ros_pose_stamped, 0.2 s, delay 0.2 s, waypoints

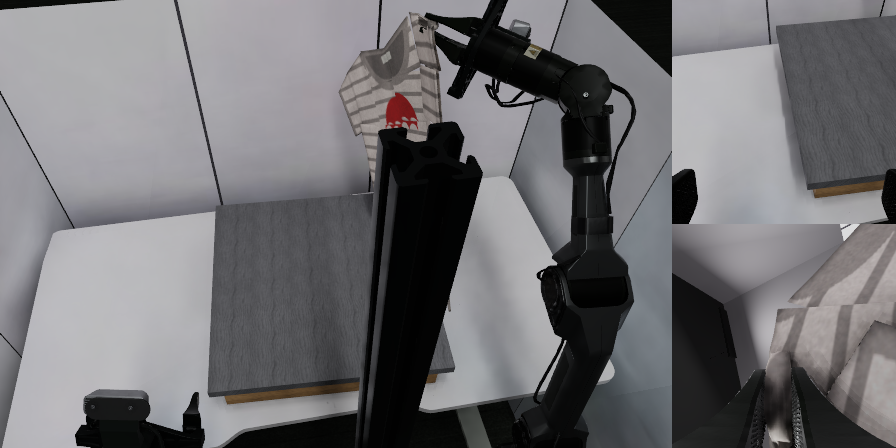R 421 -179 652, 70 71 10, -25 38 -89, 12. L 111 269 285, 87 -16 -46, -19 -98 -2, 99. Camera -258 74 1049, 65 -11 -75, -17 -99 0
right_pose: {position: {x: 0.4213, y: -0.1792, z: 0.6523}, orientation: {x: -0.545, y: 0.389, z: -0.116, w: 0.734}}
right_gripper: {position: 0.0116}
left_pose: {position: {x: 0.1113, y: 0.2694, z: 0.2854}, orientation: {x: 0.851, y: -0.089, z: 0.516, w: 0.041}}
left_gripper: {position: 0.0992}

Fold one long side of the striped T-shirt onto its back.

right_pose: {position: {x: 0.4202, y: -0.1792, z: 0.6544}, orientation: {x: -0.542, y: 0.385, z: -0.120, w: 0.737}}
right_gripper: {position: 0.0000}
left_pose: {position: {x: 0.1113, y: 0.2693, z: 0.2855}, orientation: {x: 0.851, y: -0.089, z: 0.516, w: 0.041}}
